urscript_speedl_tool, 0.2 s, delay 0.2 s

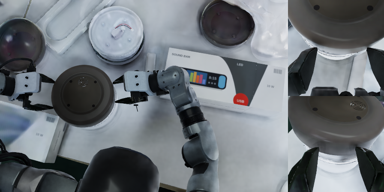R -71 831 193, -88 46 -10, -12 -2 99, 46. L -257 835 185, 72 69 -4, -1 -5 -100, 67. Camera 978, 0 98 21, 100 0 0

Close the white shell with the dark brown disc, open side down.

speedl(in_tool([-0.008, -0.003, 0.004, -0.01, 0.00, 0.00]), a=5) # right
rq_move(112) # right
speedl(in_tool([-0.009, 0.002, 0.010, 0.02, -0.03, 0.01]), a=5) # left
rq_move(50) # left
